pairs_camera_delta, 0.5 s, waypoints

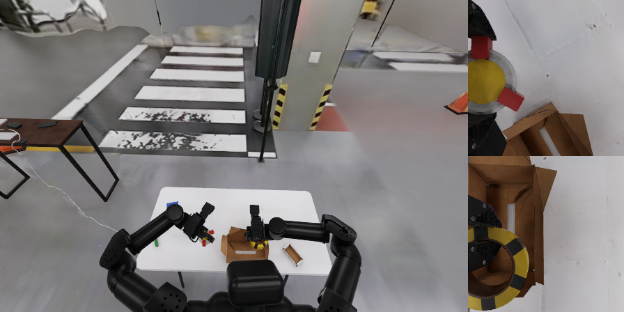R 98 459 1084, -2 56 83, 100 3 1, 21. L -161 435 1061, 9 56 83, 87 36 -34, 91. Camera 1299, 2 -70 -71

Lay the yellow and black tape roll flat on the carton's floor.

R: position x=-13 y=+13 z=-8 rotation rx=+0.4 ry=+0.0 rz=-0.6 grip=-15 | L: position x=+0 y=+0 z=+0 grip=-13
